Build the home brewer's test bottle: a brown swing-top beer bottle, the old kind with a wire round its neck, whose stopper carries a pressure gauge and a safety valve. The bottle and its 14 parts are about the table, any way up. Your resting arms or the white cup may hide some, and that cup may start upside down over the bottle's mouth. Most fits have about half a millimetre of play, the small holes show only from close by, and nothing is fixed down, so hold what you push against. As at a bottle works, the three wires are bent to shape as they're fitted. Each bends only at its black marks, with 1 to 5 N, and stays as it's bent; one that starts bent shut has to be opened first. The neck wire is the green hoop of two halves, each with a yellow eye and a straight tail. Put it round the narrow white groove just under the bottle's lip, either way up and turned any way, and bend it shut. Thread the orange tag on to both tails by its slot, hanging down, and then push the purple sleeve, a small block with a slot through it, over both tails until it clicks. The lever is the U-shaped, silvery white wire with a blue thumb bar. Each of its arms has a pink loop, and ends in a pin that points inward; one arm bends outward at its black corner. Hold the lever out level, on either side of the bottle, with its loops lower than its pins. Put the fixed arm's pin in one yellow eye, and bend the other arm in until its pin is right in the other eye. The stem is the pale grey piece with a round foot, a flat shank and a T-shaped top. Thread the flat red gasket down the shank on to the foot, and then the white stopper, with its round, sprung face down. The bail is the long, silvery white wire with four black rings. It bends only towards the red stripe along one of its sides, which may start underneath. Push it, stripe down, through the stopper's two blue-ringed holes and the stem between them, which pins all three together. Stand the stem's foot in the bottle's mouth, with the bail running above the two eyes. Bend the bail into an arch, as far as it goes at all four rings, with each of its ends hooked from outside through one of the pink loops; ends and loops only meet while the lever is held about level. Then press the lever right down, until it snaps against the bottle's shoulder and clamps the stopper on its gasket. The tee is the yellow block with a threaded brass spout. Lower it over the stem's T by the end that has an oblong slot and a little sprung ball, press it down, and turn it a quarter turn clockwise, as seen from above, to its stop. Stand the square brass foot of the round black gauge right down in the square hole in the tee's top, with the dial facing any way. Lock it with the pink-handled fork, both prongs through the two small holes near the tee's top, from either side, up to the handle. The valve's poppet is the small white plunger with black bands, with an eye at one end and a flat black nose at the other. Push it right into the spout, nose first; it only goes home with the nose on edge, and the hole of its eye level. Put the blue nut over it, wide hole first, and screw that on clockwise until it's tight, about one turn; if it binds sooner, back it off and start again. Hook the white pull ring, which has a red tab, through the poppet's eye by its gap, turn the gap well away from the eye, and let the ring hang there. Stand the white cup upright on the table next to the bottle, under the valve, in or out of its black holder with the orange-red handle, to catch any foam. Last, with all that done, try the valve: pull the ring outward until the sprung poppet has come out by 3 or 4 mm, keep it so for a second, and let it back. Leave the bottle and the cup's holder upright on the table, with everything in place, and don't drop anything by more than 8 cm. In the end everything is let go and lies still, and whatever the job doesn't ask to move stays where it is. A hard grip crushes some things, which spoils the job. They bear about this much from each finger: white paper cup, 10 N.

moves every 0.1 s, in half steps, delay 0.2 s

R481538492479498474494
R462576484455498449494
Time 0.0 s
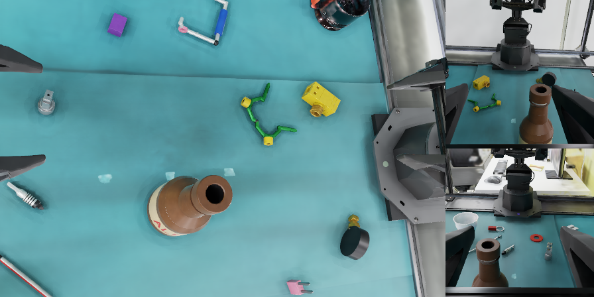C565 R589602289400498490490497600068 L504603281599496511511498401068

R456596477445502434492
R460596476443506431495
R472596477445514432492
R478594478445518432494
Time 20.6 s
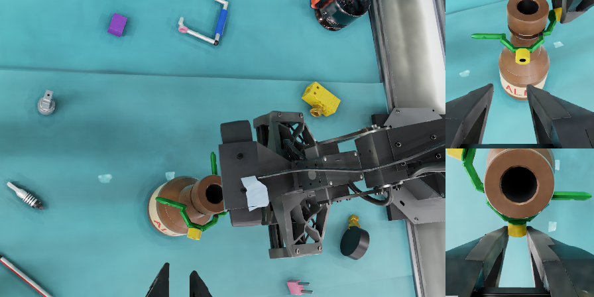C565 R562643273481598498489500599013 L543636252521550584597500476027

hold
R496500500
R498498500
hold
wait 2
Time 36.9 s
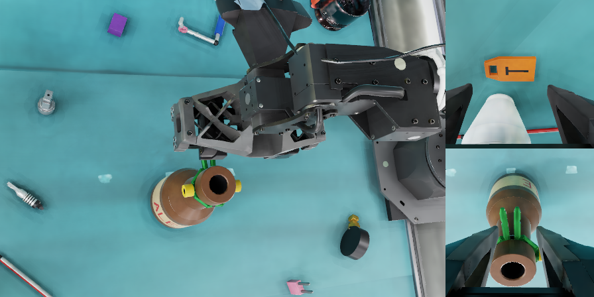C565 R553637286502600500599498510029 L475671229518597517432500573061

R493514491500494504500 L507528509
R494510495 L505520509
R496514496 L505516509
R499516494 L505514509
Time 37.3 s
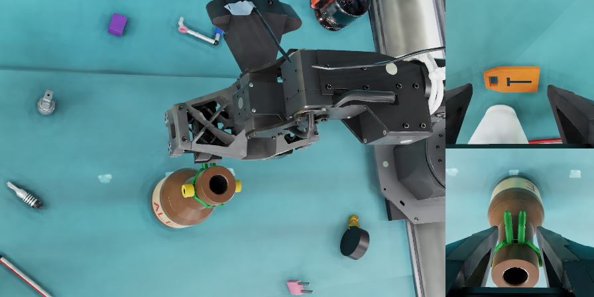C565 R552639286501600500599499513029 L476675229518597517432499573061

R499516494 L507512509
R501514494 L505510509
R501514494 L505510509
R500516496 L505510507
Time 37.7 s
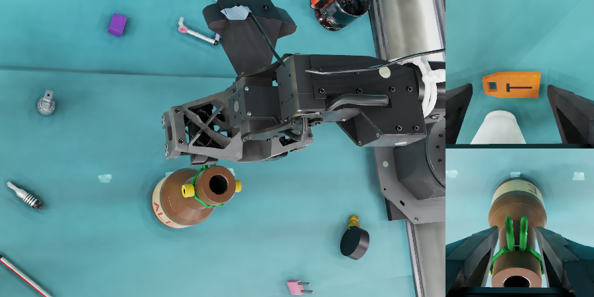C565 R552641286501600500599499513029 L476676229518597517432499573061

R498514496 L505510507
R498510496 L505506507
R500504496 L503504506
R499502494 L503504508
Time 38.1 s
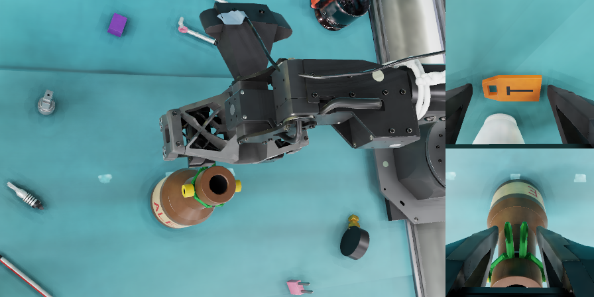C565 R552643286501600500599499513029 L476677230518597517432500573061

R499500494 L503504508
R499500494 L502502504
R498500496 L502502502
hold
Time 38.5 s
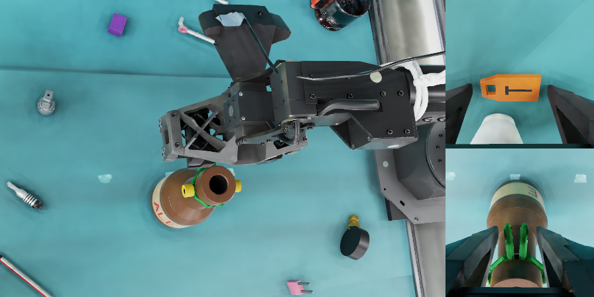C565 R552643286501600500599499513029 L476678230517597517431499573061

hold
hold
hold
R500500500500500500470 L500500502500500500460
R500500500500500500470 L500500500500500500460
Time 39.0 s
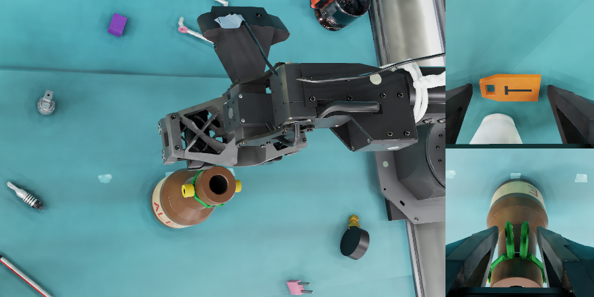C565 R552644285501600500599499514029 L477678230517597518431499572061

R500500500500500500484 L500500502500500500460
R500498500500500500491 L498500500500500500460
R500500500500500500491 L498500500500500500460
R500500500500500498491 L500500500500500500460
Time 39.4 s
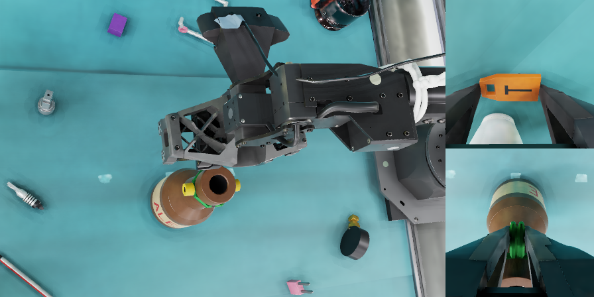C565 R552644285501600500599499514009 L477678230518597518431499572047

hold
hold
hold
hold
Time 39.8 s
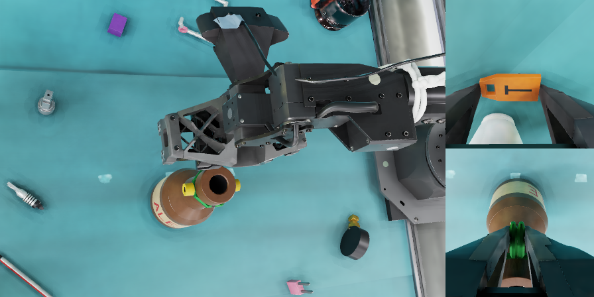C565 R552644285501600500599499514009 L477678230518597518431499572047

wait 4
R500500500500500502514
R500498500500500502514
R500500500500500500511
hold
hold
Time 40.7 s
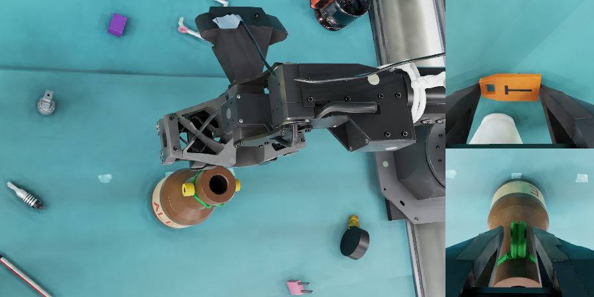C565 R551644285501600500599499515022 L477678230518597518431499572047

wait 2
R504474500
R504448500
R514422503
R526410505
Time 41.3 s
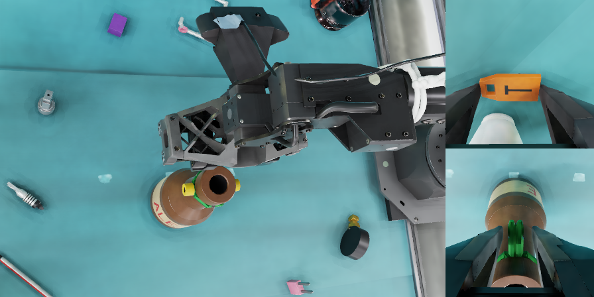C565 R552641285503600500599497515022 L477678230518597518431499572047

R551394508
R573386510
R583390511501500506500
R585400513504498504500
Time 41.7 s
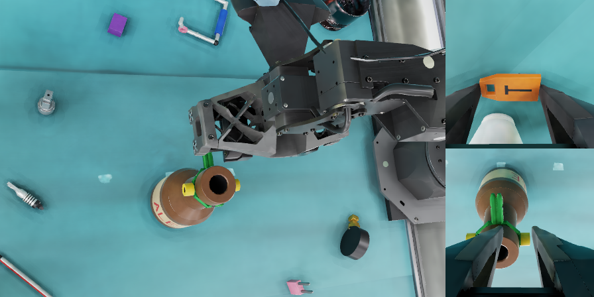C565 R560626286502600500599498515022 L477678230518597518431499572047

R571426514509496507500
R559448512515492510500
R535480512523486513505
R515502512529482515505
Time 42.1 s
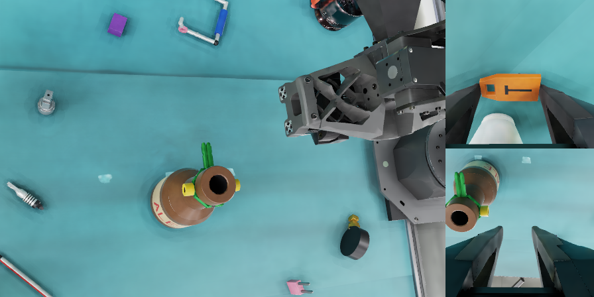C565 R571613288499600504599500516022 L477678230518597518431499572047

R487526509536472522510
R469540507539464526508
R452554493545450529512
R442560482549442531509
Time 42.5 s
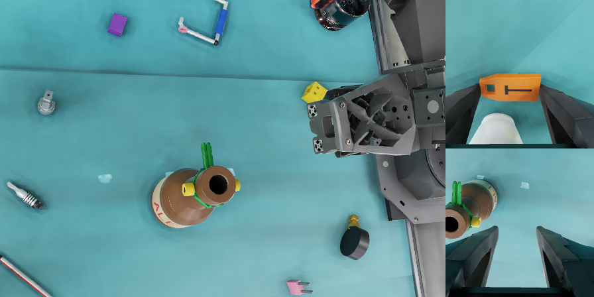C565 R573614289487597521595506530031 L477678230518597518431499572047

R442558462547432531512
R445552448543426529508
R459550431539422526512
R471552418538418522509
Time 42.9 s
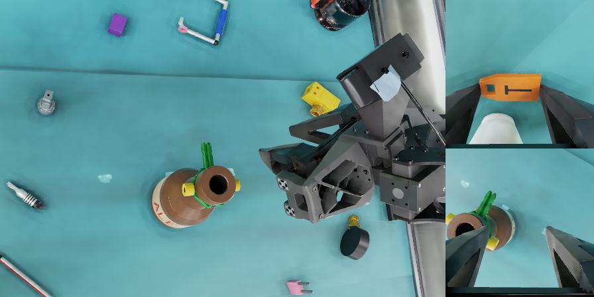C565 R563624285460584537576508565046 L477678230518597518431499572047

R484534444525446515505
R493512475511476507500
R496504500504494502500
R497502506
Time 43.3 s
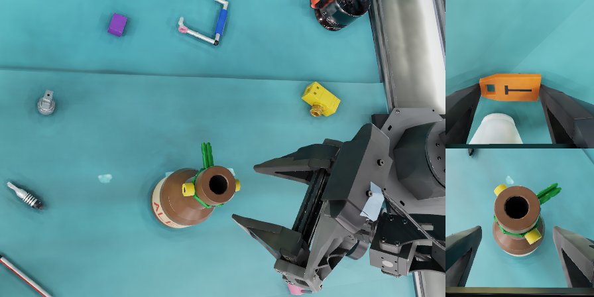C565 R558631272437571530543501590056 L477678230518597518431499572047

R497502508
R499502508
R499498508
R497500506
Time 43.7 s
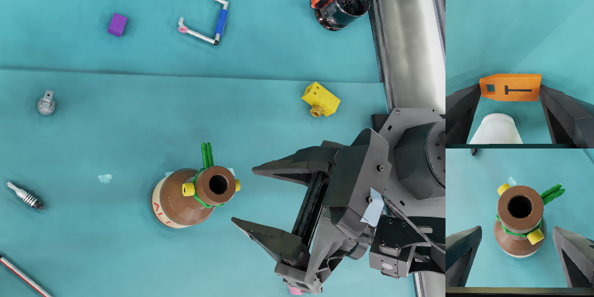C565 R558631272436571529542500591056 L477678230518597518431499572047

R497498506
hold
hold
hold
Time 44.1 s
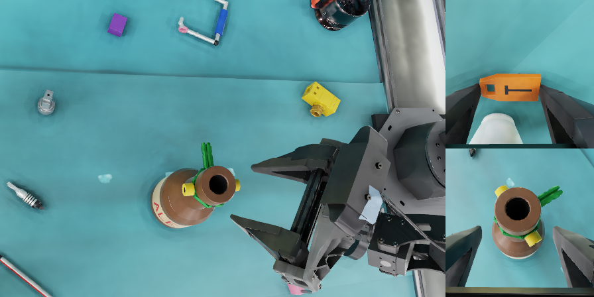C565 R558631273436571530542500591056 L477678230518597518431499572047

hold
R498502502
R496506504
R493514507
R489518507
R485524508
R483530508
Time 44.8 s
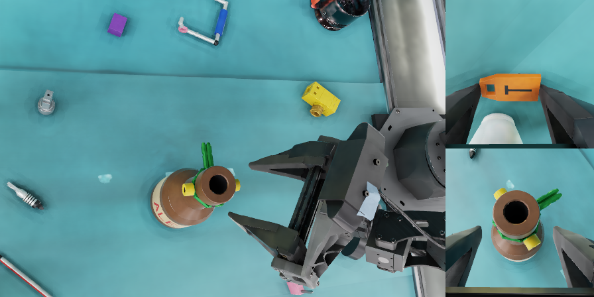C565 R557632274435570529542501591056 L477678230518597518431499572047

R487524507
R487524505
R487524505
R487524505
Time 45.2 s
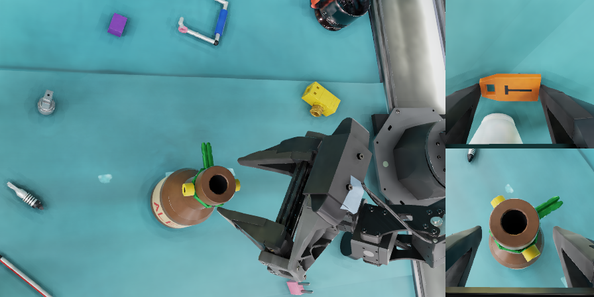C565 R555634275435570529541500591056 L477678230518597518431499572047

R492520503
R490520503
R490520503
R487520505
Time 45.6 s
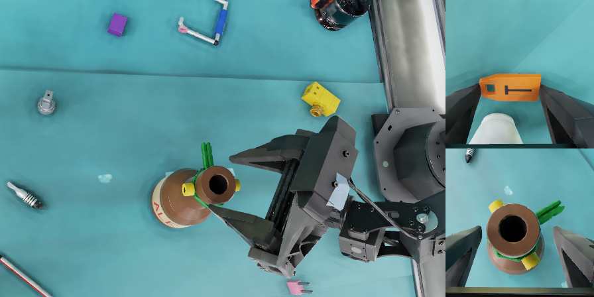C565 R553636276435570529541500591056 L477678230518597518431499572047

R492516503
R494512501
R498510498
R496506498
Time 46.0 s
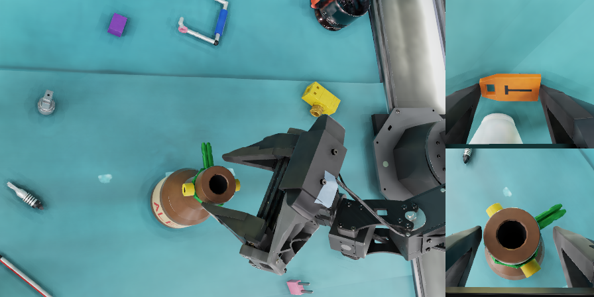C565 R552638277435570529541500591056 L477678230518597518431499572047

R496506498
R498506498
hold
hold
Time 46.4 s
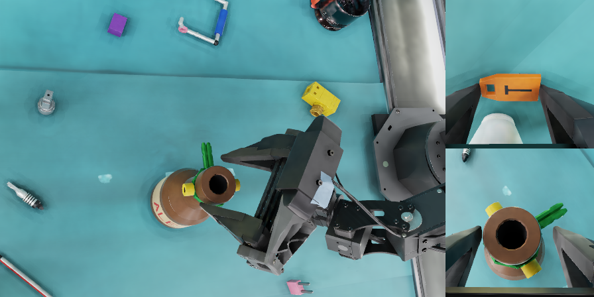C565 R552639277436571530542500591056 L477678230518597518431499572047

hold
hold
hold
R500498498498500500460
R500500498498500500460
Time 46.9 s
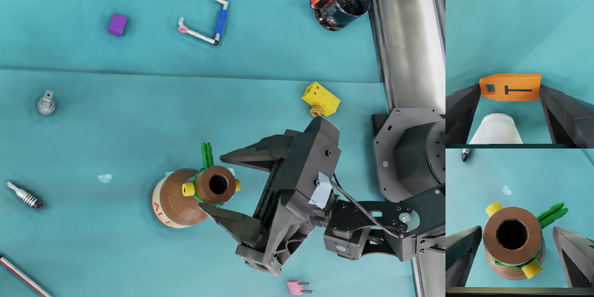C565 R552639277436571530542500591056 L477678230518597518431499572047

R500500500500500500460
R500500500500500500460
R500502500500500500460
R500502500
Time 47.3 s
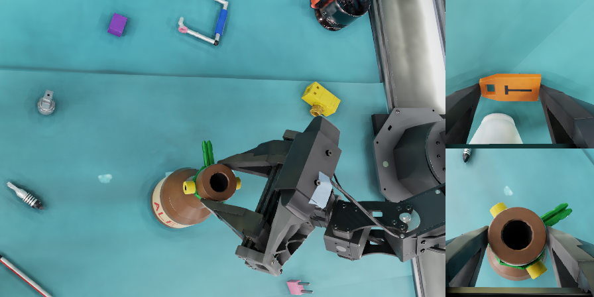C565 R551639276436571530542500591043 L477678230518597518431499572047

R500502500
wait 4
L498472502
L495444506
L478418520
L465404530
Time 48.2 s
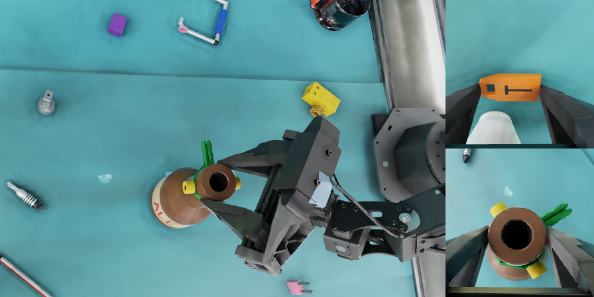C565 R551639276436570530542500591043 L476676232517597519431498572047

L458414534496494498490
L456430533498488500490
L463448528496474504490
L465458524493460507490
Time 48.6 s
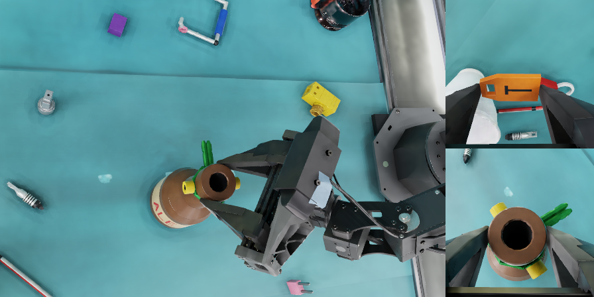C565 R551639276435570530542500591043 L470662238516597519428499570047

L472470519493440509490
L478474514493426511490
L490480499493412513490
L497484490493404513490
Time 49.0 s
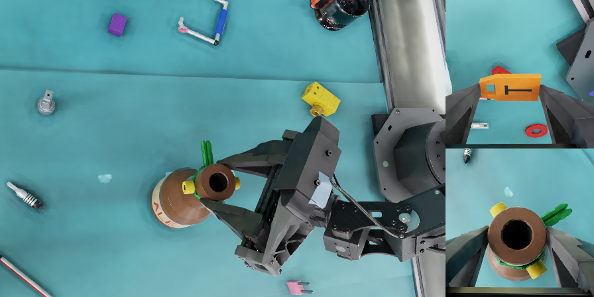C565 R551639276435570530542500591043 L463656243506598520412496546047

L504488482497404514490
L508490479497408514490
L513490477498410516490
L515488475500412516490
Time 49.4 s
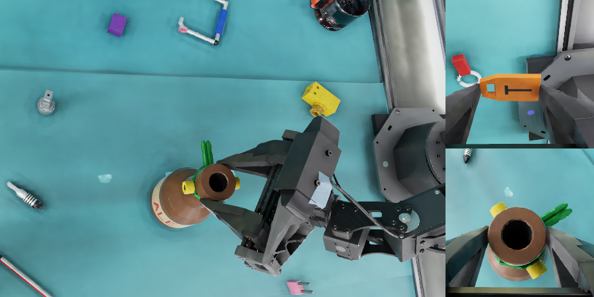C565 R551639276435570530542500591043 L461654243486598516401488489047

L521486474502412516490
L523486474502412518490
L529486475502412518490
L531484475504414521490
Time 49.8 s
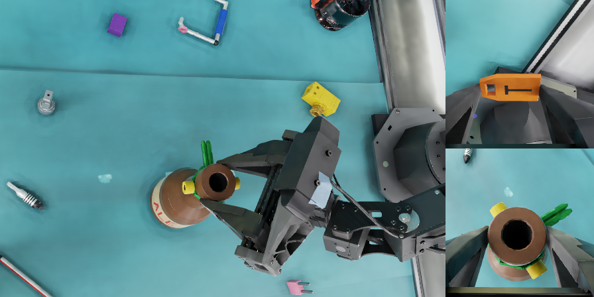C565 R551639276435570530542500591043 L463654240469595505425479437047

L535482474504414523490
L537482476505416525490
L545480479505416527490
L549478479505416529490
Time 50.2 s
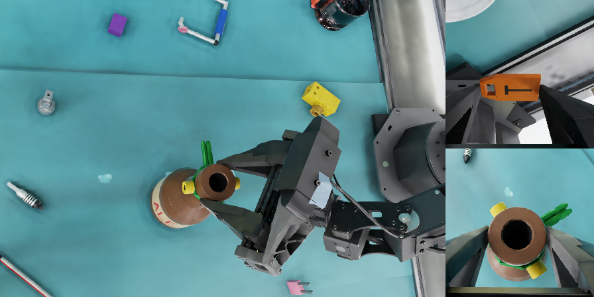C565 R551639276435570530542500591043 L467652237457589488474475407047

L554478484505416531490
L556476486505418531490
L562474489504420535490
L565474491504420537490
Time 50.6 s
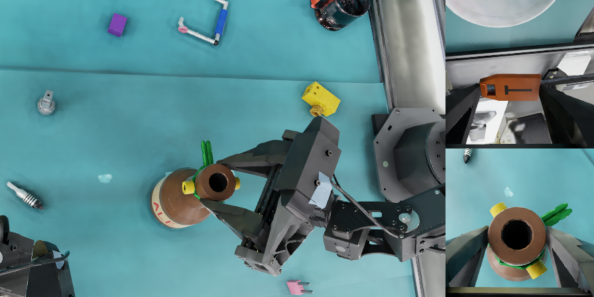C565 R551639276435570530542500591043 L474650235451581467531481407047

L569474497502420538490
L572472504502422540490
L576470508499424544490
L579468515497424544490
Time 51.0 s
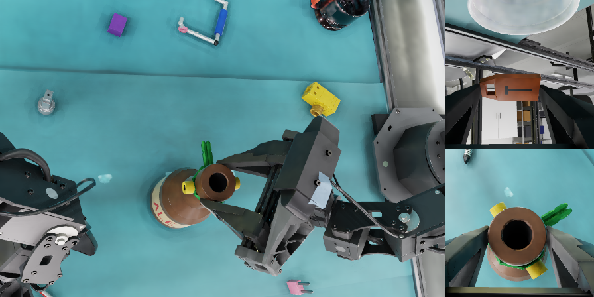C565 R551639276435570530542500591043 L485646234455569443580502440047

L582468523495426546490
L583466529493426549490
L584466537488428551490
L586464545486430553490
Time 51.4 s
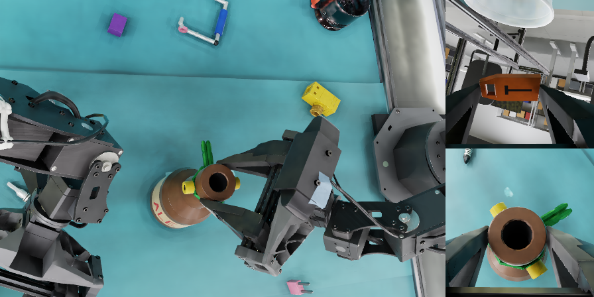C565 R551639276435570530542500591043 L496643238465557426594527477047

L587464556482432554490
L586462564480434554490
L582462575476436554490
L579462585472436555490
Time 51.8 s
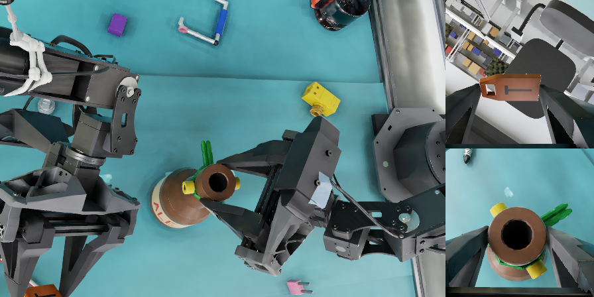C565 R551639276435570530542500591043 L510639246484541410579559513047

L585460608463434560490
L589458628455430566490
L582466634454438557490
L573474629456446550490
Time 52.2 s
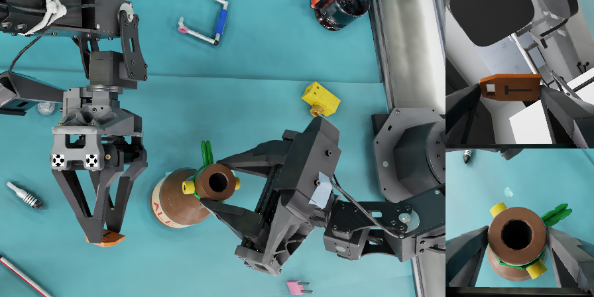C565 R551639276435570530542500591043 L523634262511522403540588524047

L561488605464462534490
L555496586471472523490
L558516557481484512490
L563532535489492505490
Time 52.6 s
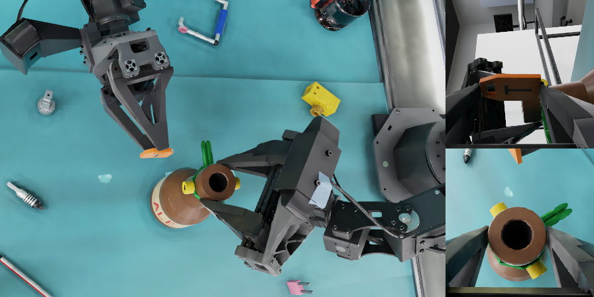C565 R551639276435570530542500591043 L535633283537505407504600507047

L574550522
L583560515
L560534504
L530502497
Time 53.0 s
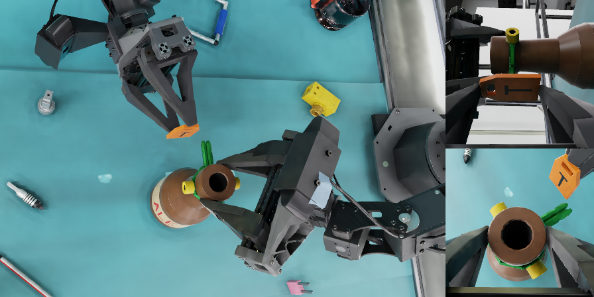C565 R551639276435570530542500591043 L545643291543501409498600500047

L512482497
L510480497
L508480499
L508480499
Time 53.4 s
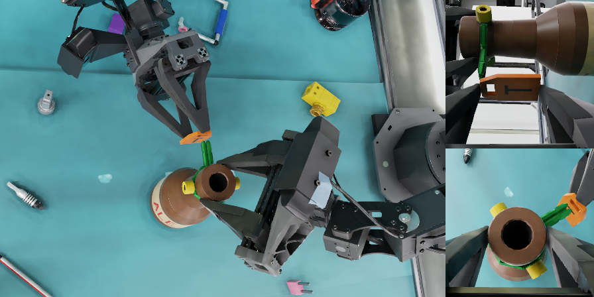C565 R551639276435570530542500591043 L550648291542501409498600500047

L506482499
L502486496
L500488496
L500490498
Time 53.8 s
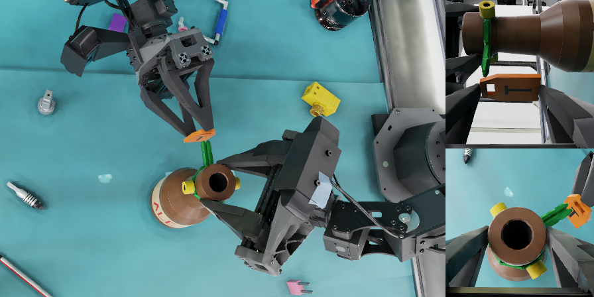C565 R551639276435570530542500591043 L551647291542500409499600500047

L500490500
L500492500
L500494500
hold
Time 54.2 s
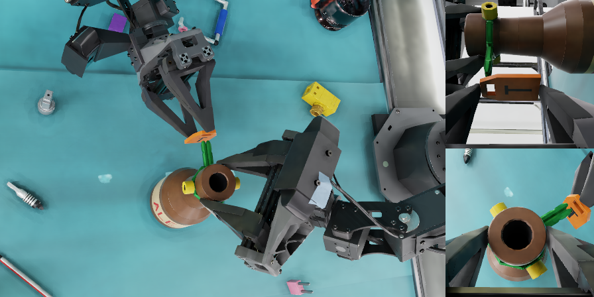C565 R551639276435570530542500591043 L551646291542500409499600500047

hold
hold
L496498496
L493496491500504500490
L493500491
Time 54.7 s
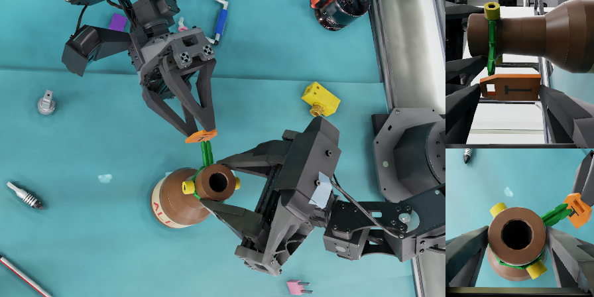C565 R551639276435570530542500591043 L551645291542500409500600500047

L494506495
L496506498
L496506500
L496506500
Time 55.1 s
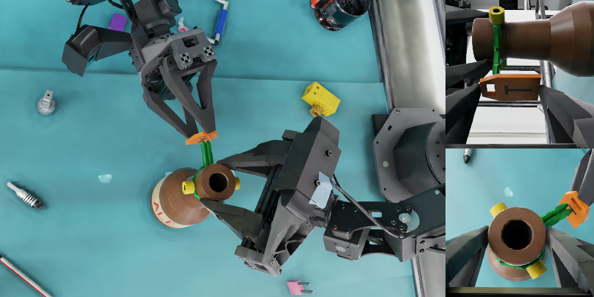C565 R551639276435570530542500591043 L551644290540500409500600500047

L496506500
L496506500
L498504500
L498504498
L498504498
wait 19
L500500498
L500500496
L500500496
L501500494498500500490
L501500492
